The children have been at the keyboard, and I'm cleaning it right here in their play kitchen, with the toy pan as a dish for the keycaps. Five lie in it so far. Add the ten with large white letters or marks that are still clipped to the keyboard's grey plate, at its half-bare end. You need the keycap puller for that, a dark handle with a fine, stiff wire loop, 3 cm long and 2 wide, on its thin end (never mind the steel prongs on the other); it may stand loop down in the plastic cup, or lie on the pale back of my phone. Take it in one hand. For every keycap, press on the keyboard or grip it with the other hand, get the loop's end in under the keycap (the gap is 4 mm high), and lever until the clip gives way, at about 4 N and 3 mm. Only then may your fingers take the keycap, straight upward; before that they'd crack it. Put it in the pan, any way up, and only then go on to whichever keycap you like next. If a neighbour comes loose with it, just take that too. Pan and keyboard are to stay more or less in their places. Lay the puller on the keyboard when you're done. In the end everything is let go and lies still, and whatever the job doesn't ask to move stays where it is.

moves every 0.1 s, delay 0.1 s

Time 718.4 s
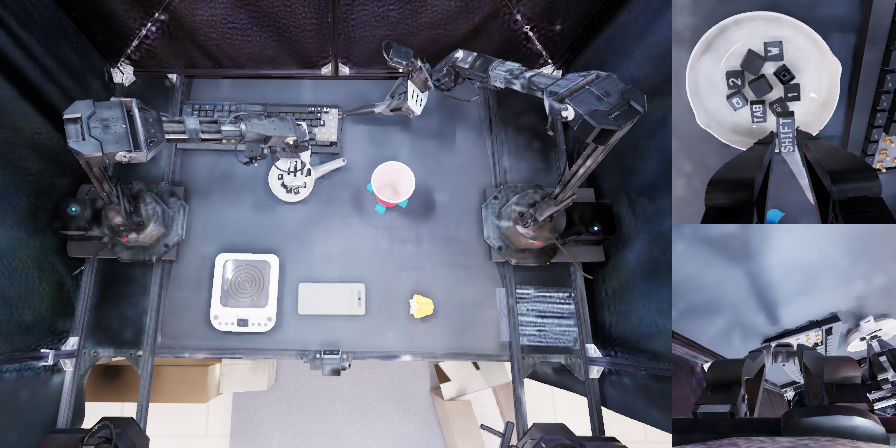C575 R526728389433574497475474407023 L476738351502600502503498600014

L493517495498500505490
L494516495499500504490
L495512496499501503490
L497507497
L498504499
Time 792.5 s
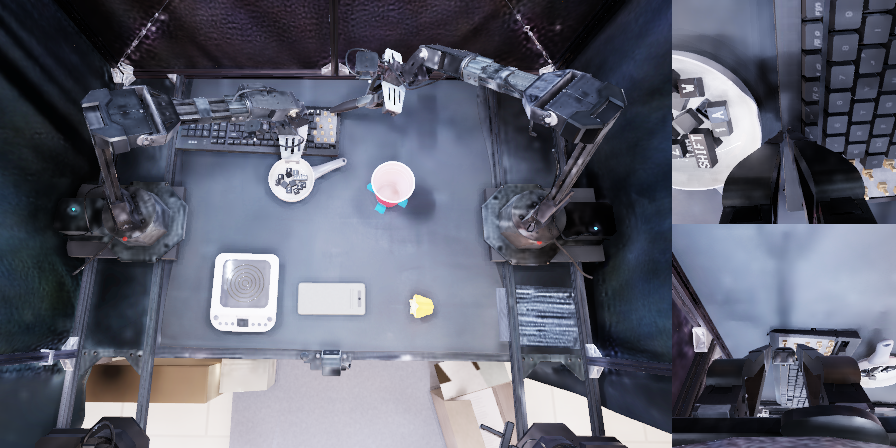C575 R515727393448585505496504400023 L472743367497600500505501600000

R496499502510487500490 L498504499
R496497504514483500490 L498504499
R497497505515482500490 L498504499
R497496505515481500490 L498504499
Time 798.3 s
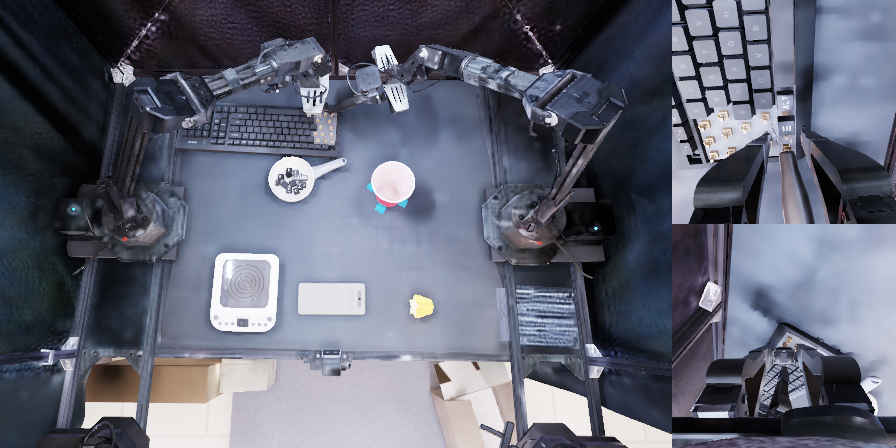C575 R514725396445583510531532410023 L485737394499600500505500600023

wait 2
L500501500
L501503501
L501505501
L500508500
L500509500499500501500
L498511499
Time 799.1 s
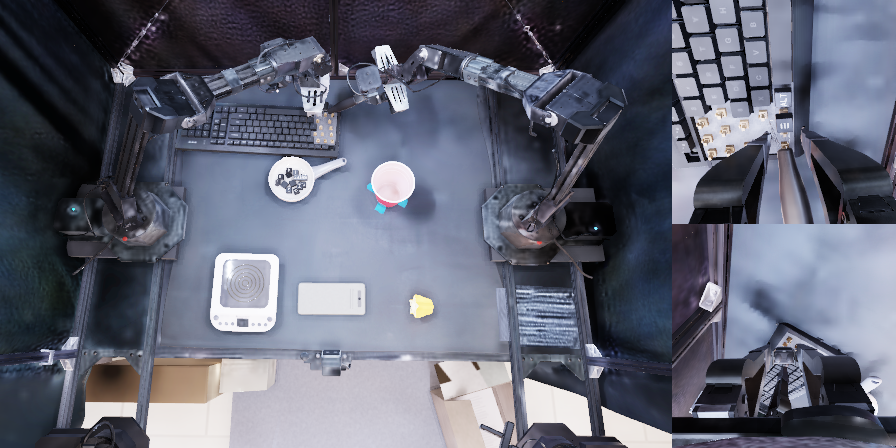C575 R514725396445583510531532410023 L485737394500600501505499600023

L498510499
L498510500
L498510500
L498510500
L498510500
L498510500
L498508500
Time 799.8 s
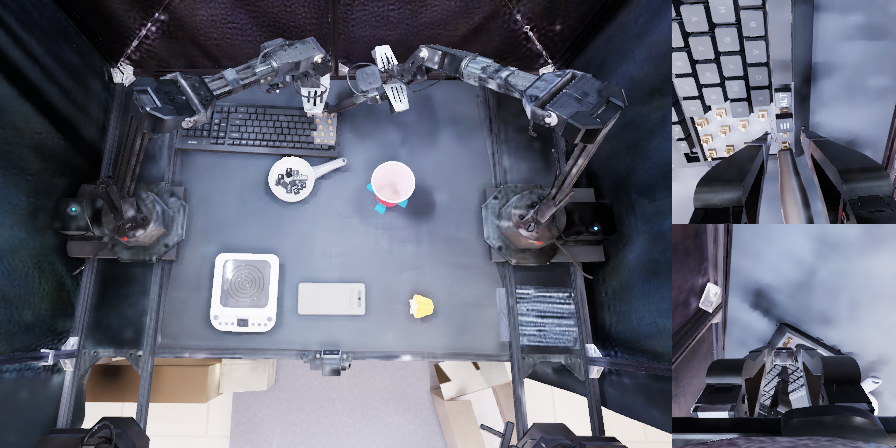C575 R514725396445583510531531410023 L485738394499600500505500600023

L498506500
L499504499
L500502499
hold
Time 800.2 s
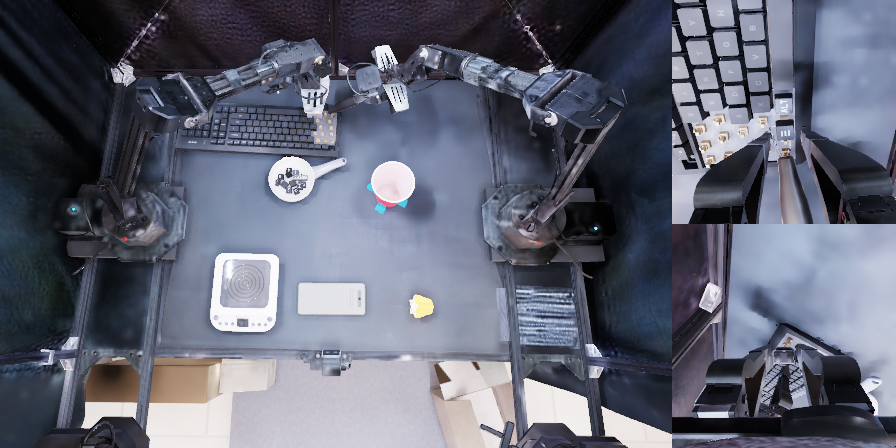C575 R514725396445583510531531410023 L485740394498600499505501600023

hold
L500501499
L500502499
L501502499
L500502498
L500502498
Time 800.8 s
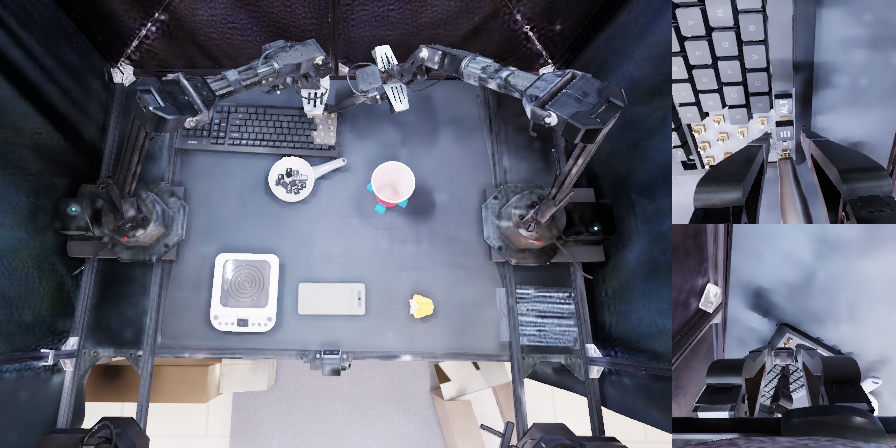C575 R514725396445583510531531410023 L485740395499600500505501600023

L500502498
L500502498
L499502499
hold
L499501498
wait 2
L499500500501500500485
L500499500501500500485
L500499500501500500491
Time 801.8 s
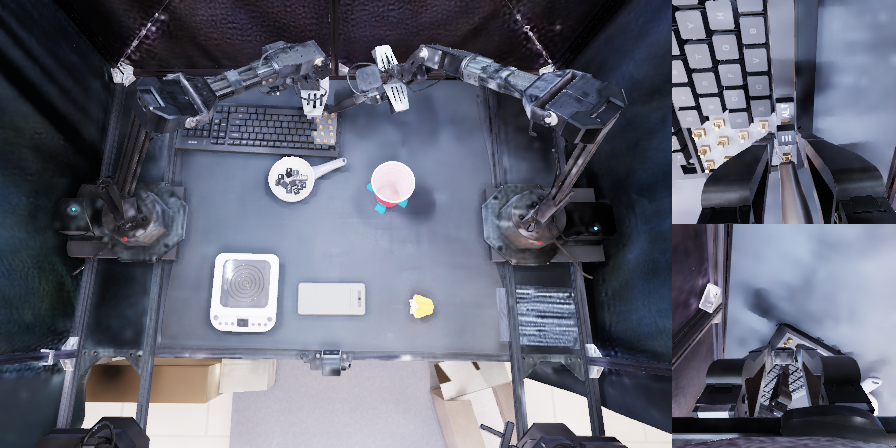C575 R514725396445583510531531410023 L485741394498600499505501600016

L501498500500500500494
L501498500500500499494
L501498500500500499494
L502485501502500497490
L504472502503500495490
L504474502503500496490
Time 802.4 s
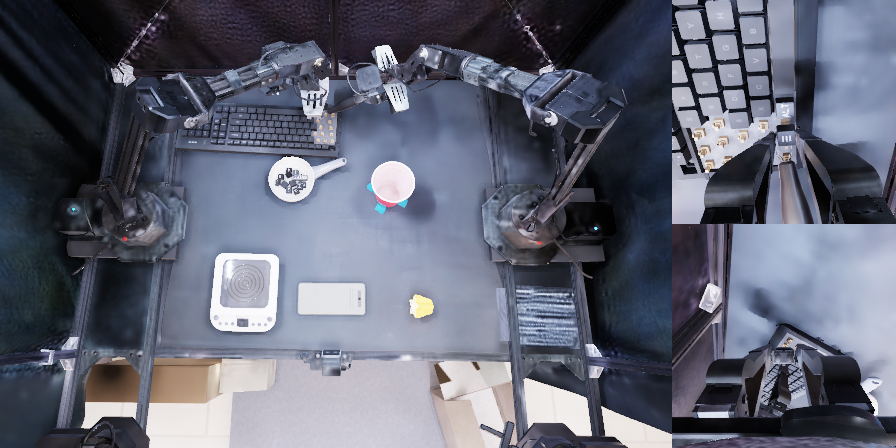C575 R514725396445583510531531410023 L485740394499600500505500600014

L503482502502500497490
L502490501
L502491501
L502491501
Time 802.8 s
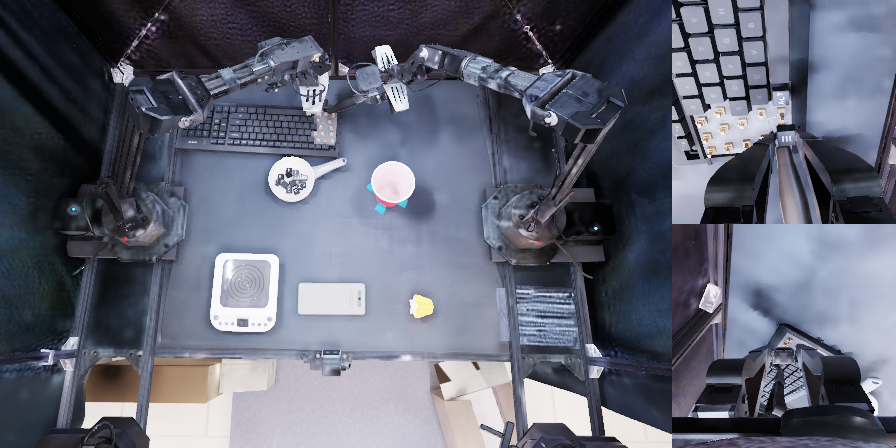C575 R514725396445583510531531410023 L485736395501600502505498600014

L502491501
L501493500
L501496500
L501498500
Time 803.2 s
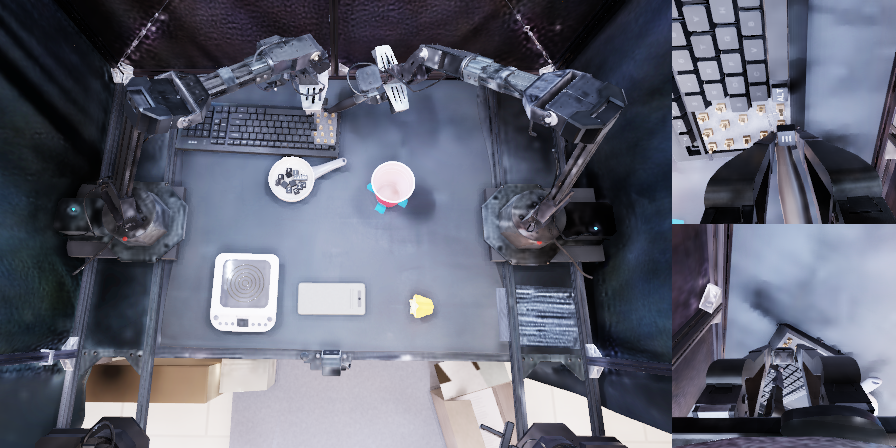C575 R514725396445583510531531410023 L485734395502600502505498600014

hold
hold
L494494488
L488487476499500501490
L479487460
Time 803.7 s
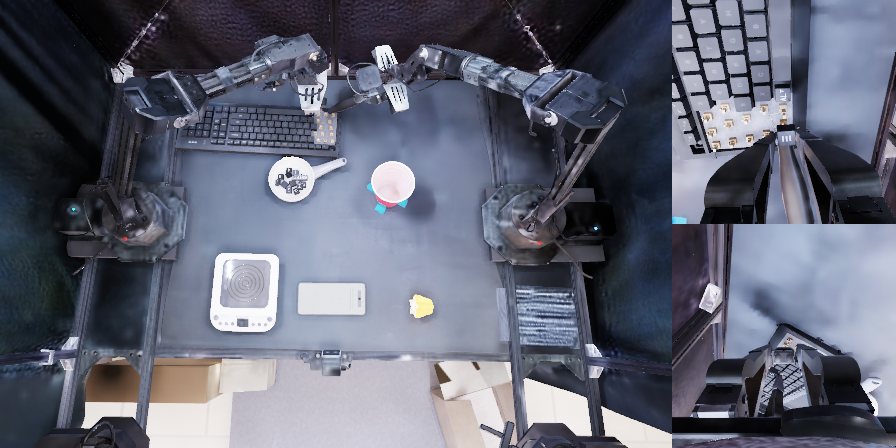C575 R514725396445583510531531410023 L484731392502600503504497600014

L473492449498501502490
L469498443498501503490
L467503441498501503490
L466509441498500503490
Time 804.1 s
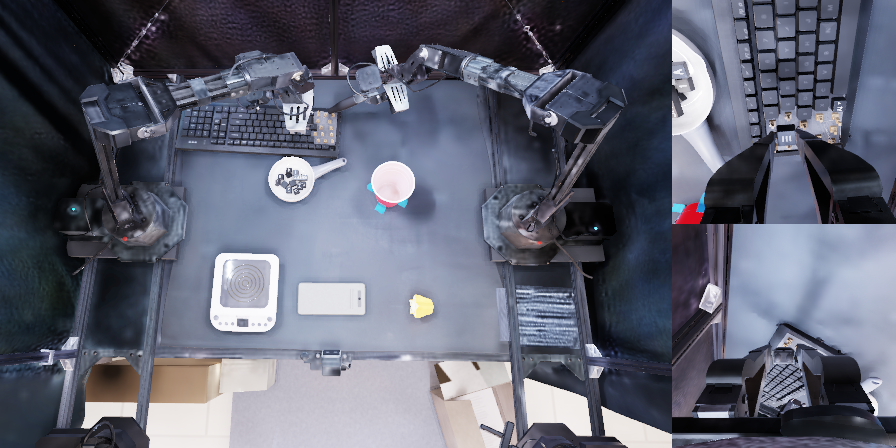C575 R514725396445583510531531410023 L476728376501600501505499600014

L466514442
L470524450
L473532456
L481536472
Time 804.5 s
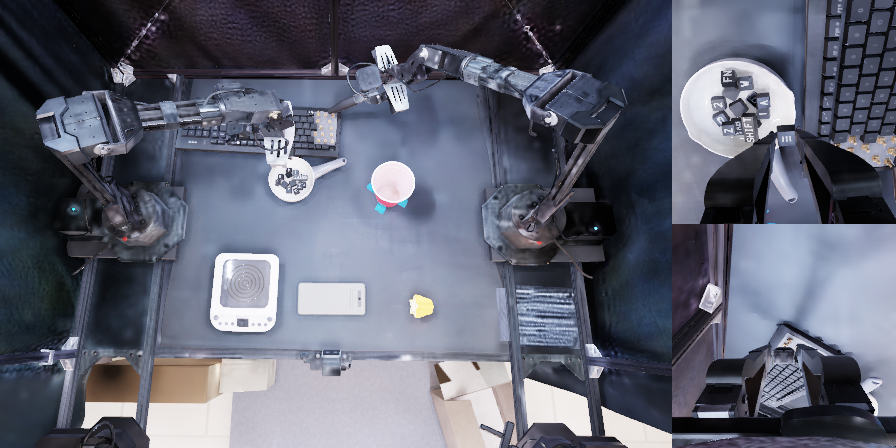C575 R514725396445583510531531410023 L466731358501600501504499600014

L487536484
L492528493
L492524496499500503490
L493520497499501504490
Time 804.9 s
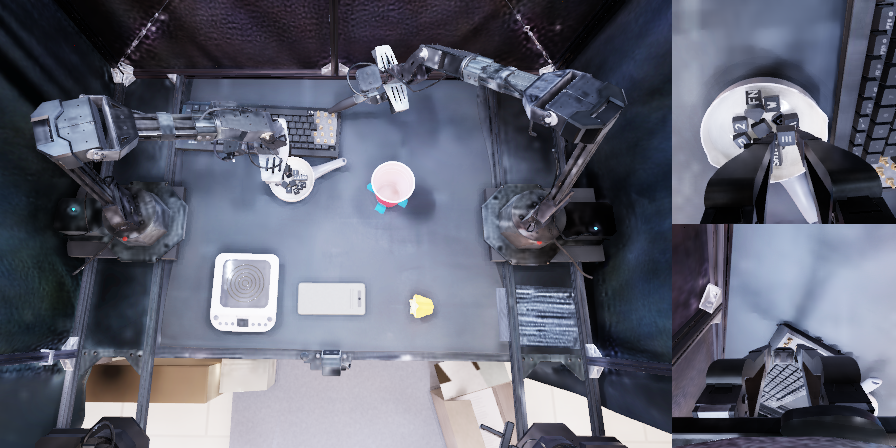C575 R514725396445583510531531410023 L464737352502600502505498600014

L493517497499500505490
L493515497498500504490
L494514497498500504490
L494514497498500504490
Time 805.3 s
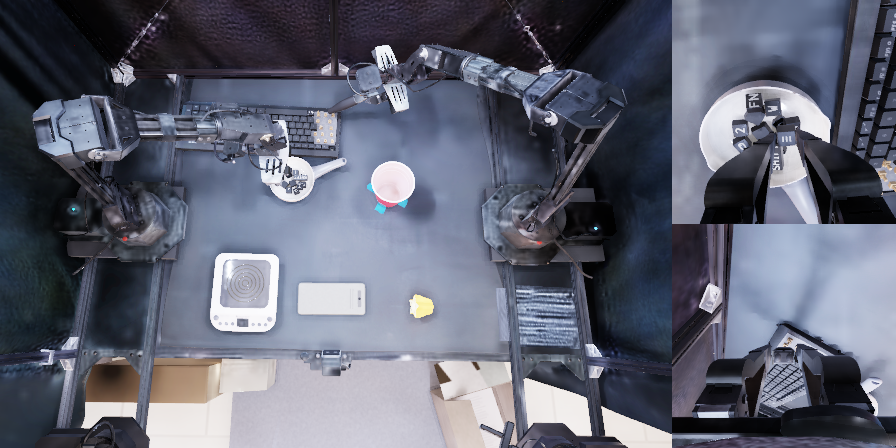C575 R514725396445583510531531410023 L463738352502600502504498600014

L493514498498500504490
L494511498499500503490
L497506499
L498504500
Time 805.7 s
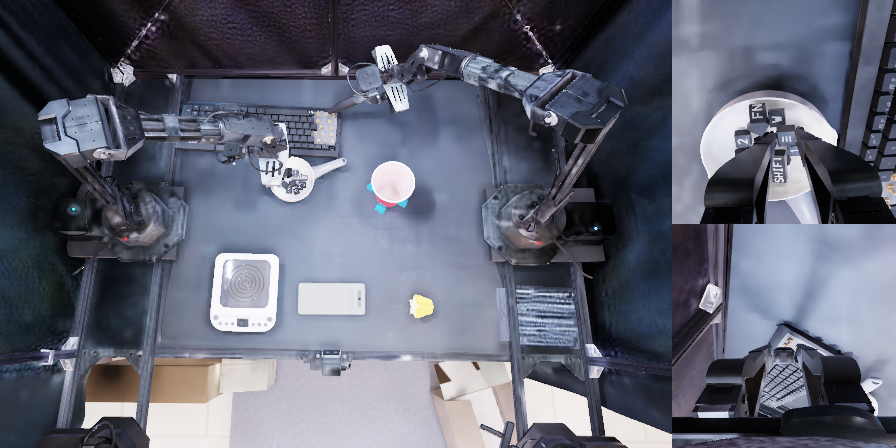C575 R514725396445583510531531410023 L462741352500600501504499600014

L499502500
hold
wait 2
R502501498494506500490 L500500500500500500514
R503502495489512500490 L500500500500500500507
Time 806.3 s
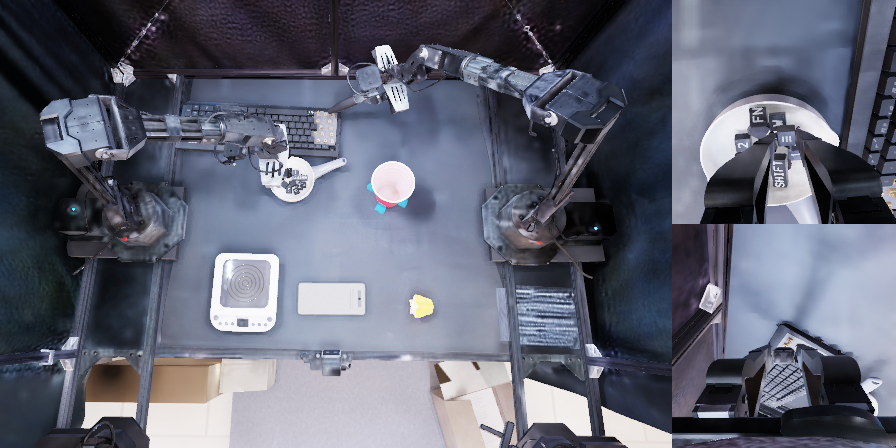C575 R514726396445583510529530409023 L462742352499600500505500600016

R504502495486515500490
R505502495485516500490
R505501495485516501490 L500489501
R504501495485516501490 L500478502
